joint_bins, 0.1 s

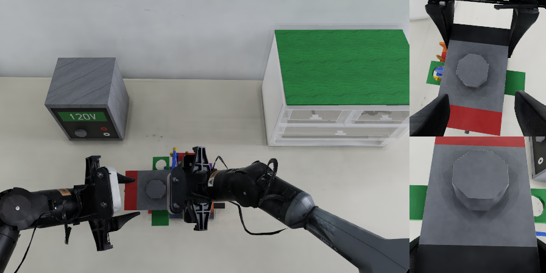R joints 46 95 -68 26 32 -70, 265 57 192, 24 59 -77, 95 3 32, 84. L joints -6 60 -46 -42 59 96, 223 151 255, 37 -60 -71, -93 -20 -32, 58. Camera 4 4 865, 51 0 -86, 1 -100 0

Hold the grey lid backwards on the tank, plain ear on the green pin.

130 127 127 112 128 156 110 132 128 129 126 130 127 152
